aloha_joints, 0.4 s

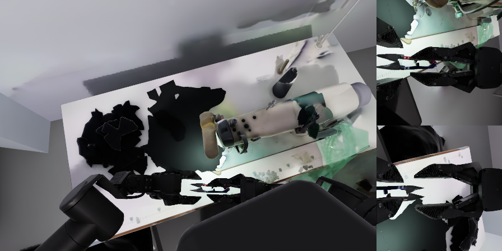R joints 51 -40 13 -151 9 30 34, 169 -35 101, 28 74 -61, 94 -35 0, 25. L joints -13 58 -51 -136 7 26 -54, 184 9 105, -25 -73 -64, -95 33 -1, 51. Camera 157 47 823, 31 -10 -95, -30 -95 0
[-0.228, 1.013, -0.885, -2.368, 0.129, 0.454, -0.941, 0.47, 0.893, -0.694, 0.225, -2.641, 0.165, 0.517, 0.585, 0.23]

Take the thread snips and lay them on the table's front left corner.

[-0.225, 0.993, -0.902, -2.355, 0.112, 0.460, -0.930, 0.10, 0.893, -0.694, 0.225, -2.641, 0.165, 0.517, 0.585, 0.00]
